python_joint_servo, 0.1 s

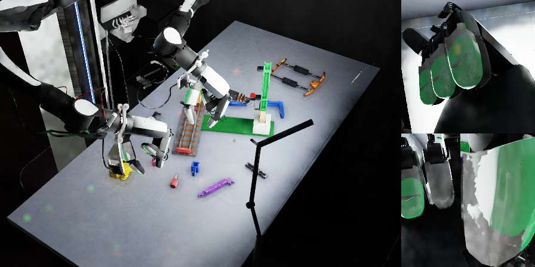R joints -26 -38 64 -87 35 -18, 440 -272 135, -1 0 -100, -50 -87 0, 32, tips 34 101 73, 35 44 78, 22 75 8, 38 73 -4, 53 71 -16. L joints 5 -98 67 61 86 -68, 469 -77 159, 32 -77 -55, 79 54 -29, 33, tips 27 -102 79, 26 -44 81, 19 -74 16, 36 -73 4, 52 -73 -7. Camera 999 -866 1044, -40 59 -70, 83 56 0
right.servo_j([-0.462, -0.671, 1.119, -1.525, 0.613, -0.309])
right.gripper.move(0.032)
right.move_thumb(0.034, 0.101, 0.073)
right.move_index(0.035, 0.044, 0.078)
right.move_middle(0.022, 0.075, 0.008)
right.move_ring(0.038, 0.073, -0.004)
right.move_little(0.053, 0.071, -0.016)
left.servo_j([0.087, -1.712, 1.172, 1.057, 1.494, -1.183])
left.gripper.move(0.033)
left.move_thumb(0.027, -0.102, 0.079)
left.move_index(0.026, -0.044, 0.081)
left.move_middle(0.019, -0.074, 0.016)
left.move_ring(0.036, -0.073, 0.004)
left.move_little(0.052, -0.073, -0.007)

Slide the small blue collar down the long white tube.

right.gripper.move(0.037)
right.move_thumb(0.034, 0.100, 0.073)
right.move_index(0.035, 0.045, 0.078)
left.servo_j([0.188, -1.827, 1.261, 1.218, 1.468, -1.148])
left.gripper.move(0.039)
left.move_thumb(0.027, -0.101, 0.079)
left.move_index(0.026, -0.045, 0.081)
